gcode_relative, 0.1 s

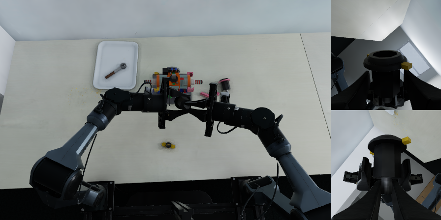R 244 -45 327, 31 90 -32, -79 5 -61, 14. L 264 -36 303, 9 -95 -29, 79 -11 60, 54. Camera -5 42 993, 34 -2 -94, -3 -100 1

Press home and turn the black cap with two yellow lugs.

T1 G91 G1 X0.0 Y0.0 Z0.0 A0.0 B0.0 C0.0 S0.0
T2 G91 G1 X0.0 Y0.0 Z0.0 A0.1 B0.1 C0.0 S50.0
